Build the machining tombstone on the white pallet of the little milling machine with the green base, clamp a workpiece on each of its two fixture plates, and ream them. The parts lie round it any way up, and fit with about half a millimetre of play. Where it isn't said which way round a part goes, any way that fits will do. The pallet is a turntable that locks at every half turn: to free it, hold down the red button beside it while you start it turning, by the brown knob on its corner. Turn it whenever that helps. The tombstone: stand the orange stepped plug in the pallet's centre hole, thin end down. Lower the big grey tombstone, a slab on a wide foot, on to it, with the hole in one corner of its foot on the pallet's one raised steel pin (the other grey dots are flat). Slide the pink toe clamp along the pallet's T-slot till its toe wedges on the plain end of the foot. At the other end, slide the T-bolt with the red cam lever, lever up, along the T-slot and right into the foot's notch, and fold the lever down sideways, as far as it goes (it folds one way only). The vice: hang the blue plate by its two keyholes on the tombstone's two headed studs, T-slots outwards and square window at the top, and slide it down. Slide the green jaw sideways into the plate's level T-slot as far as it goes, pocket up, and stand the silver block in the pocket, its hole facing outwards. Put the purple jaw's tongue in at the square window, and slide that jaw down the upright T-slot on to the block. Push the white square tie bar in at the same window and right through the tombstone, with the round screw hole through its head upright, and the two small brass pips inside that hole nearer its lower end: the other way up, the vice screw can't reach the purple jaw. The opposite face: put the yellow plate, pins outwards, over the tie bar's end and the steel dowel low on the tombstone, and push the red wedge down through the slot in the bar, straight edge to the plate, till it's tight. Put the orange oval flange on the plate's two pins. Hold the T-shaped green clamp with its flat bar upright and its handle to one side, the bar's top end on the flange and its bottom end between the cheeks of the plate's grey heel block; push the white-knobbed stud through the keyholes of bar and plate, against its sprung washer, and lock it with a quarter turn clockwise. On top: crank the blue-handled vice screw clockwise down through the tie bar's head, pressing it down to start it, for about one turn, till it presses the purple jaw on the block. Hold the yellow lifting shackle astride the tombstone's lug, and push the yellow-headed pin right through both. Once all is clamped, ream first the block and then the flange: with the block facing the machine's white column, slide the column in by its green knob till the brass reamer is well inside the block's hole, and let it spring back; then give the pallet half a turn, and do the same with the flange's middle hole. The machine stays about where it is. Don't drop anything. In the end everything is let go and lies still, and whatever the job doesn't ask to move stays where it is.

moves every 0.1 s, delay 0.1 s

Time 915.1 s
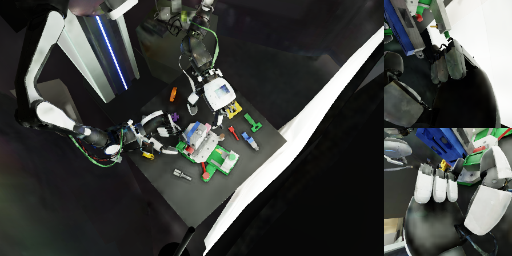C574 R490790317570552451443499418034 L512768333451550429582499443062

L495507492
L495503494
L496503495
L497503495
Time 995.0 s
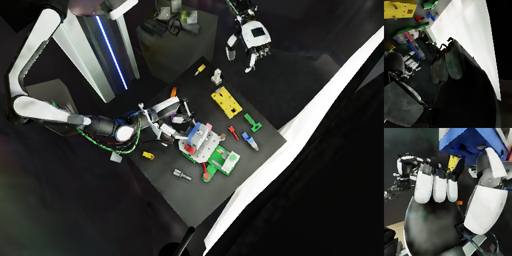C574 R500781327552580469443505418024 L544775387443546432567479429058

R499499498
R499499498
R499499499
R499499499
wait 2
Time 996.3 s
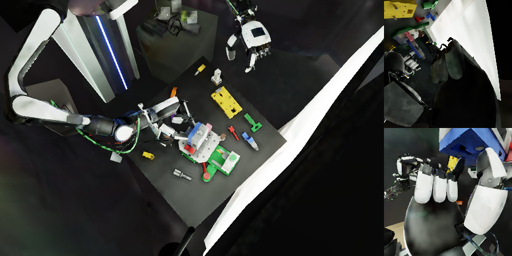C574 R499781327552579467443504418024 L544775387443546432567479429058

R503501501
R503501501
R503501501
R502501501
R502501501
R503501501
R504501501
R504502501
R504501501
R504501500
R503501500
R503501500
R503501500
R503501500
R503501500
R504501500
R504502500
R505504500
R504505501
R502506503
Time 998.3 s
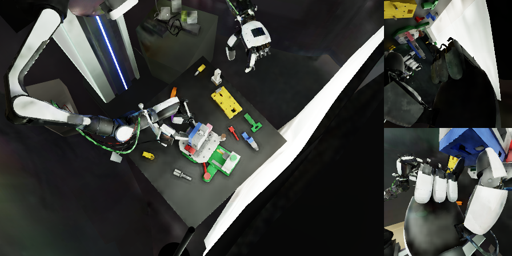C574 R500781326553578467443504418023 L544775387443546432567479429058

R502507503
R504508503
R503510502
R502511501
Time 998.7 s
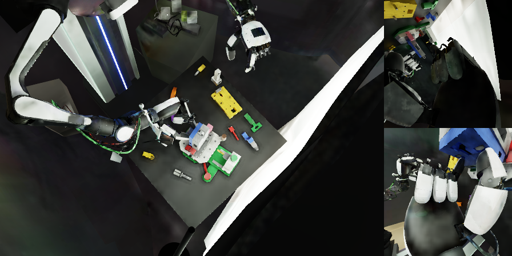C574 R500781326554577466443504418023 L544775387443546432567479429058

R501512502
R500500500500500500490
hold
R499501501
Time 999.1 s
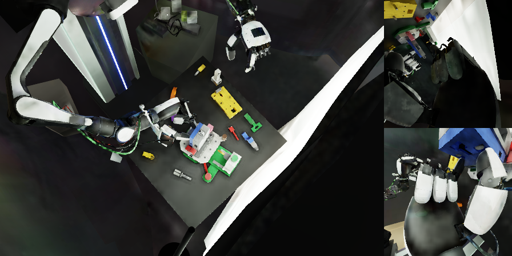C574 R501782326555577467444504418023 L544775387443546432567479429058

R500502502
R500502502
R500504497500501502490
R500506491499502503490
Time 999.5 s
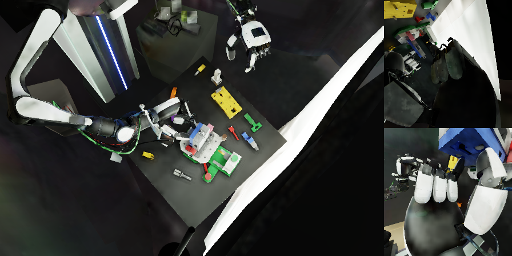C574 R501782326554577466443504418023 L544775387443546432567479429058

R498506493499501503490
R497507495500501504490
R499506502501500503490
R500504508502499501490
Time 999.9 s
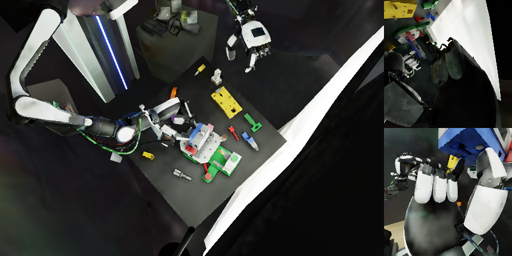C574 R501782326554578467444503417023 L544775387443546432567479429058

R502504508
R503503509502499499490
R502503501500500500490
R501504495499501501490
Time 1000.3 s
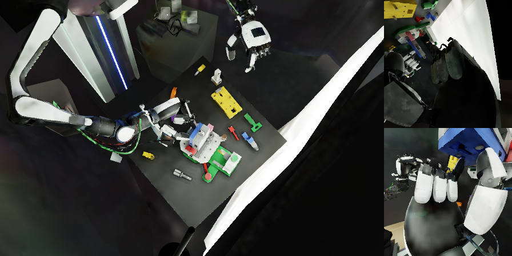C574 R501782326554578467444504417023 L544775387443546432567479429058

R501503495
R499504493499502502490
R497506490499503503490
R497506491499503502490
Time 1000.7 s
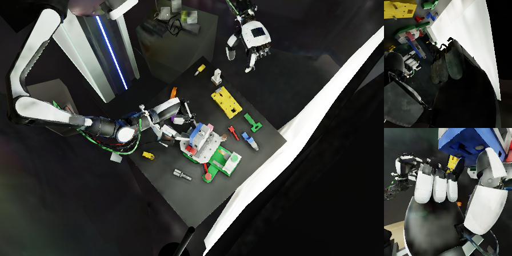C574 R501782326554578467444503417023 L544775387443546432567479429058

R498506495499502502490
R499507498
R499508500501501502490
R499508501
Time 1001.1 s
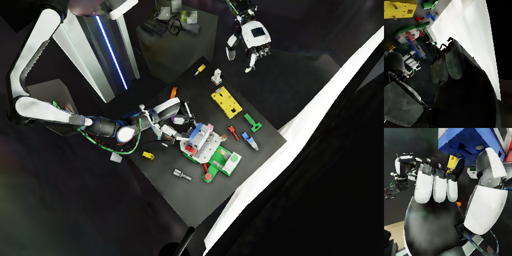C574 R501782326554577467444503417023 L544775387443546432567479429058

R500506501
R500505500501500501490
R500506500
R500506500
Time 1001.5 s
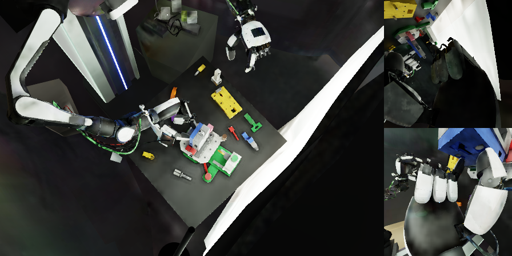C574 R501782326554578467444504417023 L544775387443546432567479429058

R500506500
R499506499
R499506499
R500506499
R500506499
R499506499
R500506497500502502490
R500506495500502503490
R499506496500502503490
R498507496500502503490
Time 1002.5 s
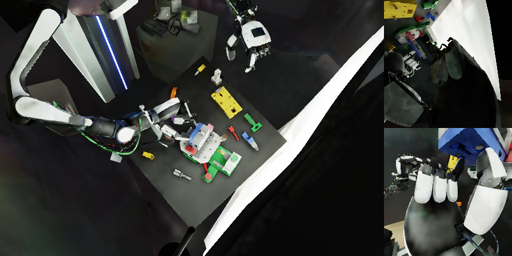C574 R501782326554578468444504417023 L544775387443546432567479429058

R499507501500501502490
R501506506501499502490
R502506507
R503504506501499500490
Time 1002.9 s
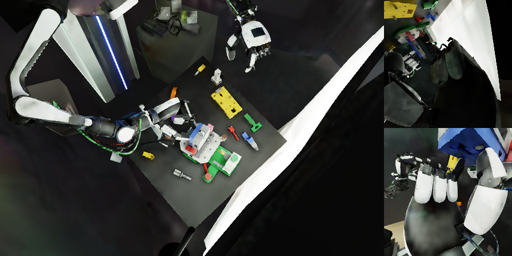C574 R501782326553578468444503417023 L544775387443546432567479429058

R502504501500501500490
R501505497
R501505497
R500506496499502502490
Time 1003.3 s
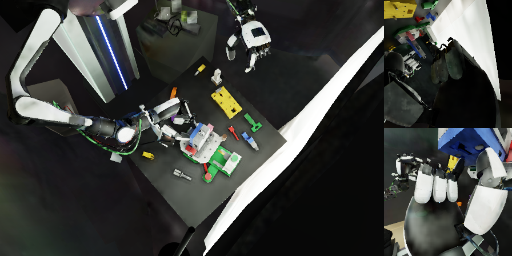C574 R501782326554578468444504417023 L544775387443546432567479429058

R498507494499503503490
R498507497500502503490
R499508501501501503490
R500509502
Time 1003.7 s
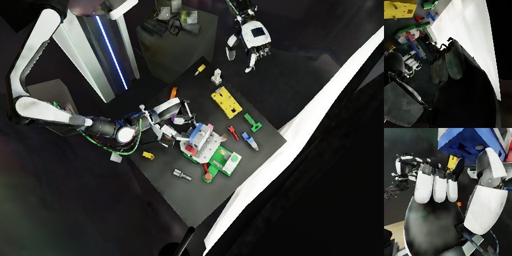C574 R501782326554578467444504417023 L544775387443546432567479429058

R500507501
R500506501500500501490
R500506500
R500507500
R500506500
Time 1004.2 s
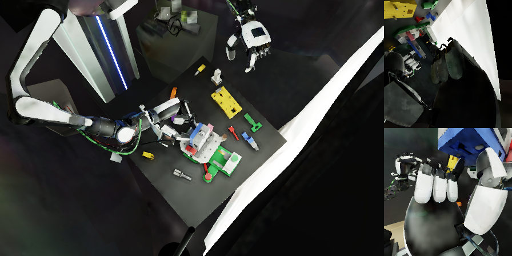C574 R501782326554578467444504417023 L544775387443546432567479429058

R500507500
R500507500
R500506500
R500507500
R500506500
R500504500
R500501501
R500499501500500501490
R501497503
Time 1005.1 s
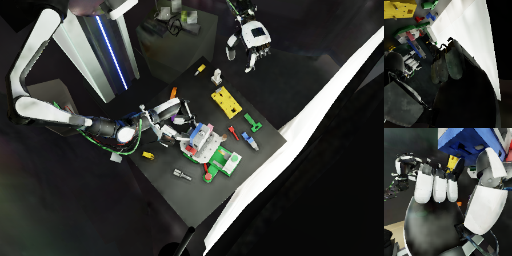C574 R501782326553578468444503417023 L544775387443546432567479429058

R501497503
R501498503
R501498503
R501498503
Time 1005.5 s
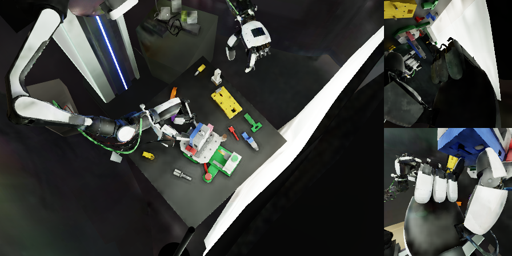C574 R501782326552579467444503417023 L544775387443546432567479429058

R501498503
R501498503
R501498503
R501498502
R501498502
R501498502
R501499502
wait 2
R500500499500500498490
R500500497
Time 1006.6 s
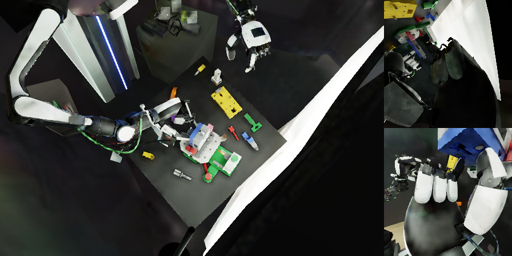C574 R501782326552579467444503417023 L544775387443546432567479429058

R500500497
R500500497
R500501498
R500501497
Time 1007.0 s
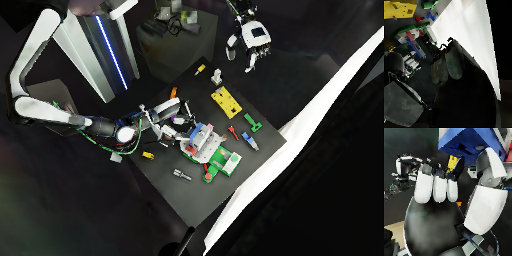C574 R501781326553578468444504417023 L544775387443546432567479429059

R500501498
R500501498
R500501498
R500501498
R500500497
R500500496499500500490
R500500496
R500500496
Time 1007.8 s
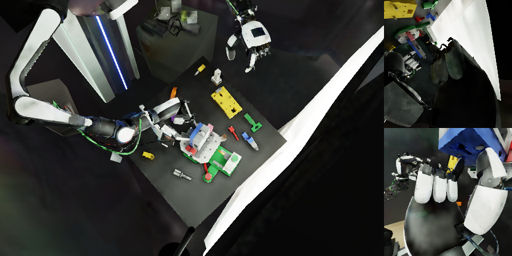C574 R501781326554578468445504417023 L544775387443546432567479429059

R500500496
R500500496
R500500496
R500500496
R500500496
R500500496
R500501495
R500503494498501500490
R500504495
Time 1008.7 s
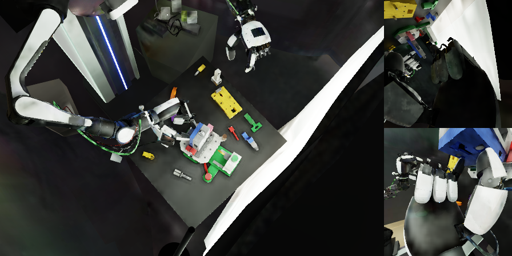C574 R501781326554578468445504416023 L544775387443546432567479429059

R499505496
R500506497
R501507497
R500510496
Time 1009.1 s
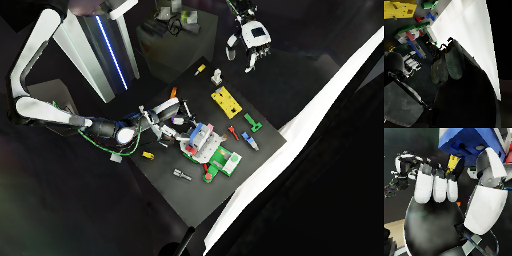C574 R501781326556576467446503416023 L544775387443546432567479429059

R500500500500500500490
hold
R499501499
hold
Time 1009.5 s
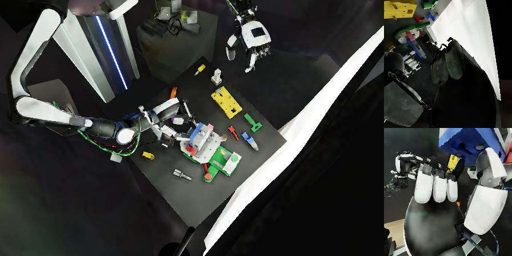C574 R501782326556576467446503416023 L544775387443546432567479429059

hold
R500503496500502502490
R500505491499505504490
R499506492499505505490
R497506493499504504490
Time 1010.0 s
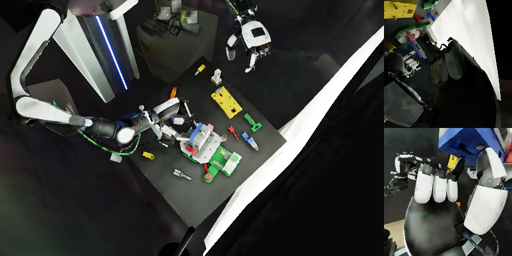C574 R501782326554577466445502417023 L544775387443546432567479429059

R497506500500501503490
R499505506502499502490
R501504507502499501490
R502503508502499500490
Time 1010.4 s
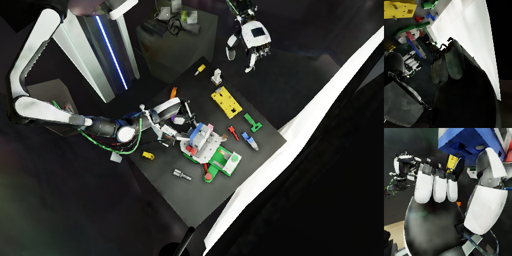C574 R501782326553578466445502417023 L544775387443546432567479429059

R501503501500500500490
R500503494499502500490
R500503495
R499504493499502502490
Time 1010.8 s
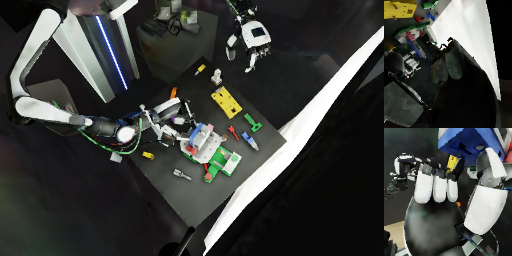C574 R501782326554577466444502417023 L544775387443546432567479429059

R497505490498503503490
R497505489499503503490
R498506493500502502490
R498507497
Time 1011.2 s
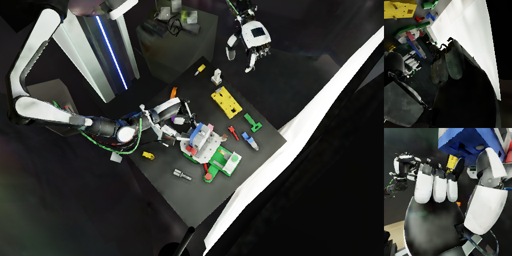C574 R501782326554577466445502417023 L544775387443546432567479429059

R498507499500501502490
R498508500
R499506500
R499505499501501502490
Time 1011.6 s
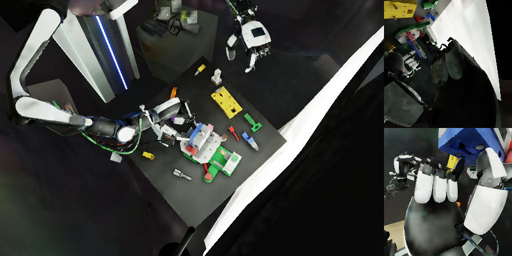C574 R501782326554577466445502417023 L544775387443546432567479429059

R499505499
R499505499
R499505499
R499505499
R499505499
R499505499
R499505499
R499505499
R499505496500502502490
R500505494499503503490
R499506495499503503490
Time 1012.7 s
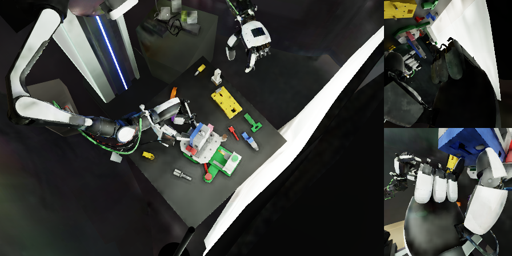C574 R501782326554577466445502417023 L544775387443546432567479429059

R497507495500503503490
R498506499501502503490
R499506504502500502490
R500505505
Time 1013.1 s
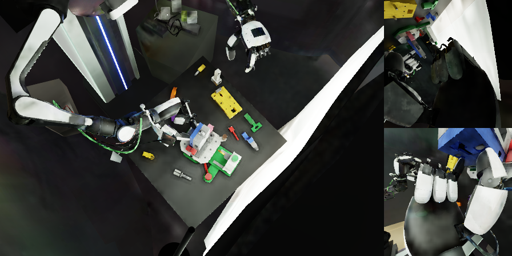C574 R501782326553578466444502417023 L544775387443546432567479429059

R501504505501499501490
R501504500500501501490
R500504496
R499505494499502502490
R498506492499503502490
R498506492499503502490
R498507496499502502490
R498508499500501503490
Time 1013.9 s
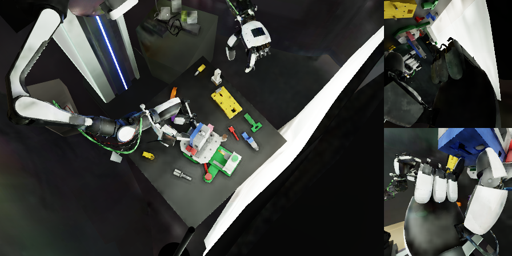C574 R501782326553578466444502417023 L544775387443546432567479429059

R498509500501501503490
R499507499
R499506499500501501490
R499506499
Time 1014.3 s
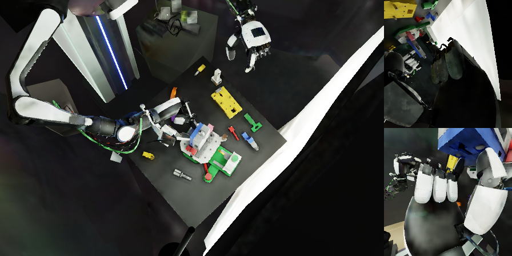C574 R501782326553578466444502417023 L544775387443546432567479429059

R499507499
R499506498
R499506498
R499506498
R499506498
R499506498
R499506499
R499504499
R499501499
R500499500500501501490
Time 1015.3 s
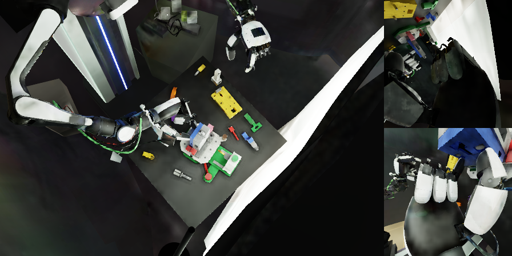C574 R501782326553578466444502417023 L544775387443546432567479429059

R500497501500500500490
R500497502
R500498501
hold
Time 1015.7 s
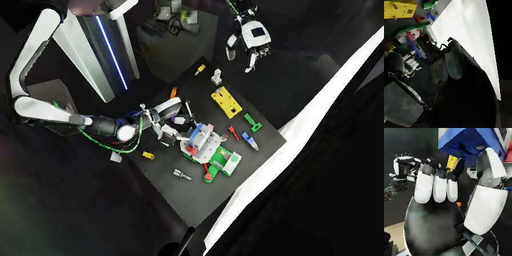C574 R501781326552578466444501417023 L544775387443546432567479429059

hold
hold
R501499500
R502500499
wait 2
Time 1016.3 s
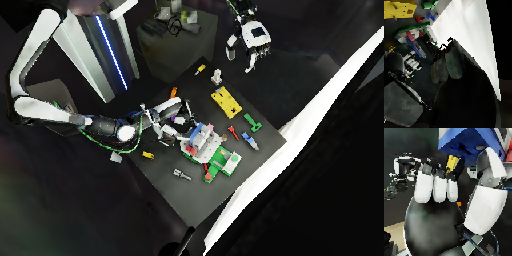C574 R501781326552578466444501417023 L544775387443546432567479429059

hold
hold
R502500499499501501490
R502500498
R502499499
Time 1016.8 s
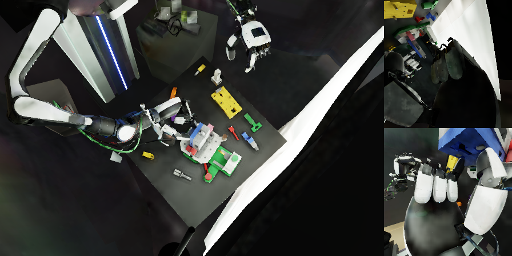C574 R501781326552578466444501417023 L544775387443546432567479429059

R502499499
R502499499
R502499499
R502499499
R502499499
R502499499
R502499499
R502501498
R503503496499501500490
R502504498
R500505498
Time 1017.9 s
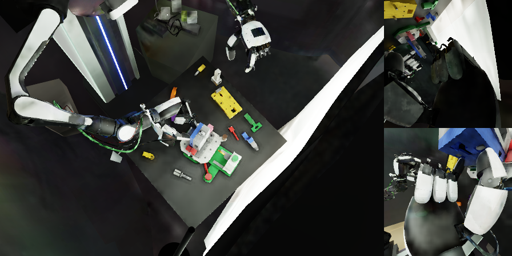C574 R501781326552578466444501417023 L544775387443546432567479429059

R501506498
R502507498
R501509497
R500512497
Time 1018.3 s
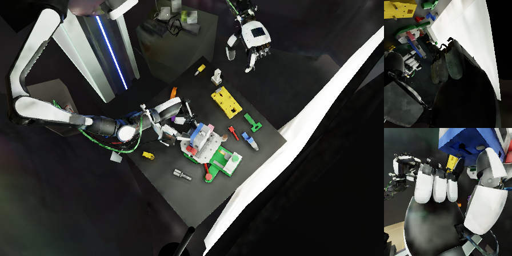C574 R501781326553577465444501417023 L544775387443546432567479429059

R500512498
R500500500500500500490
hold
hold
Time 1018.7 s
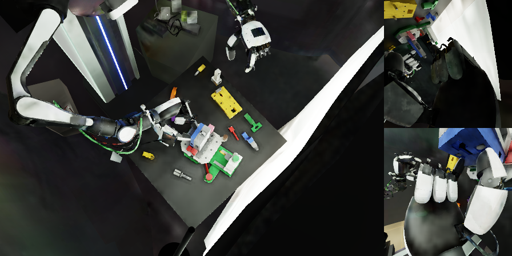C574 R502782326554576465445501417023 L544775387443546432567479429059

R501502501
R501504496500502502490
R501506490500503505490
R499506492500503505490
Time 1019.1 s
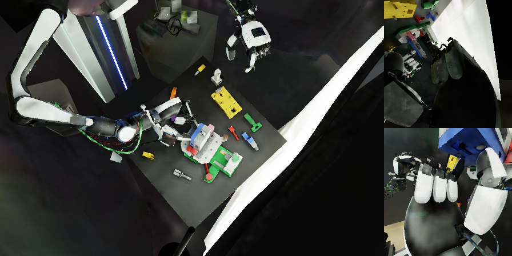C574 R502782326554577465445501417023 L544775387443546432567479429059

R497506491499503504490
R499506499500502502490
R500506507502500501490
R502505507
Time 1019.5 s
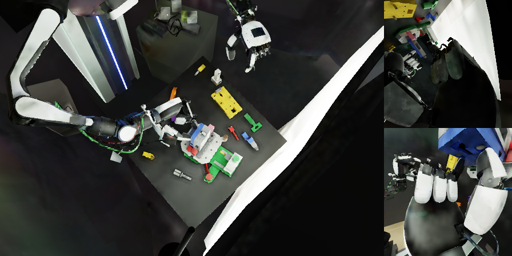C574 R502782326552578466445501417023 L544775387443546432567479429059

R503503506501499500490
R502504500500500500490
R502504494499502501490
R501504494
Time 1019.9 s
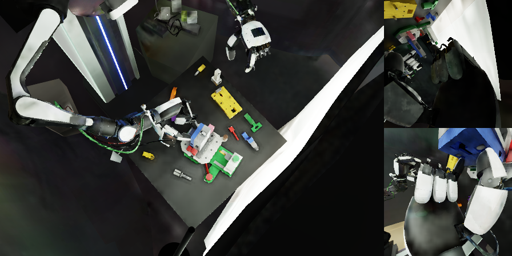C574 R502782326553578466445501417023 L544775387443546432567479429059

R499505492499503502490
R498506489498504503490
R498506489498504503490
R498507493499503503490
R499508497500502503490
R499508499500501503490
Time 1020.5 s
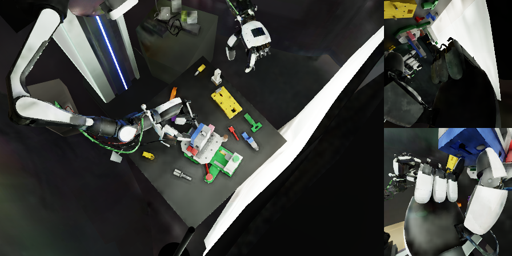C574 R502782326552578466444501417023 L544775387443546432567479429059

R499508500
R500507498500501502490
R500506498
R500506498
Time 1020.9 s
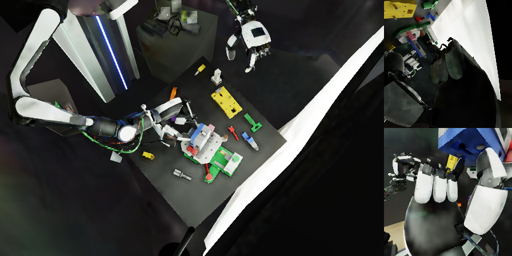C574 R502782326552578466445500417023 L544775387443546432567479429059

R500506498
R500506498
R500506498
R500506498
R500506498
R500506498
R500506498
R500506496
R501506493500502502490
R500506494500503503490
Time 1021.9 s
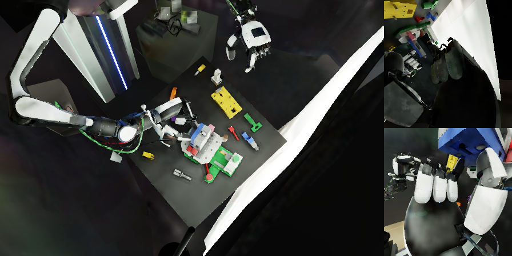C574 R502782326552578466445501416023 L544775387443546432567479429059

R499507494500503503490
R500507499500502502490
R500506504501500502490
R501506504
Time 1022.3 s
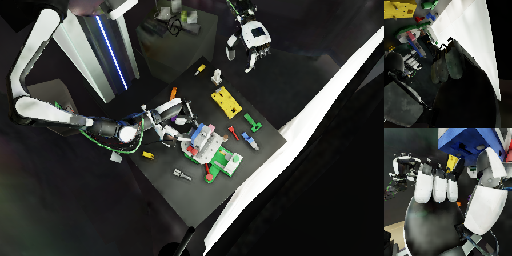C574 R502782326552579467445501417023 L544775387443546432567479429059

R503505504501500501490
R502505500
R502505496499502501490
R501505497
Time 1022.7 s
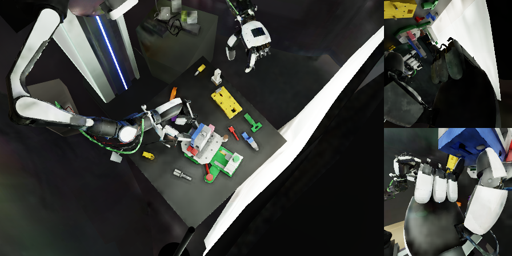C574 R502782326552579467445501416023 L544775387443546432567479429059

R499506495499502502490
R498507493499503503490
R498507493499503503490
R498508497500502502490
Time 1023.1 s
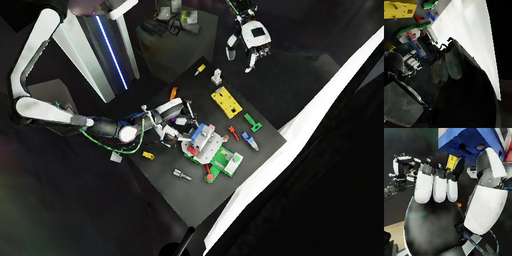C574 R502782326552578466445501417023 L544775387443546432567479429059

R499509500501501503490
R499509500501501503490
R499507499
R499507499500501501490
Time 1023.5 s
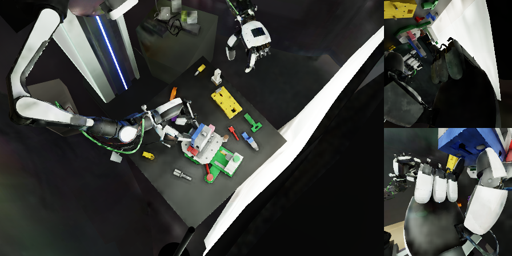C574 R502782326552579467445501416023 L544775387443546432567479429059

R499507499
R499507500
R499507499
R499507499
